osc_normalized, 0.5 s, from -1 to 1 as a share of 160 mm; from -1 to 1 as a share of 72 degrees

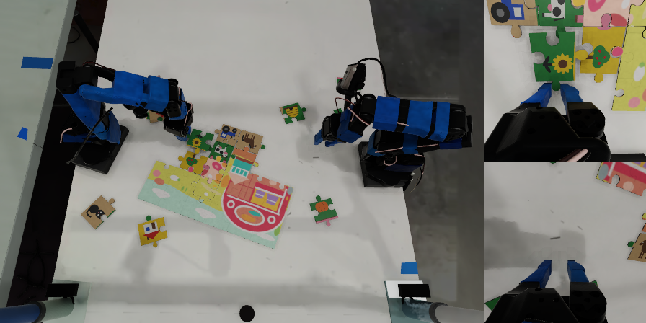R 28 -175 58, 5 20 -98, -3 98 20, 18. L 27 132 27, 0 1 -100, -97 26 0, 10. Camera -262 -18 636, 37 2 -93, 8 -100 1

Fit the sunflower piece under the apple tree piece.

[0.000, 0.000, 0.000, 0.000, 0.000, 0.000, 0.69, -0.018, 0.009, -0.046, -0.003, -0.001, -0.019, 0.85]
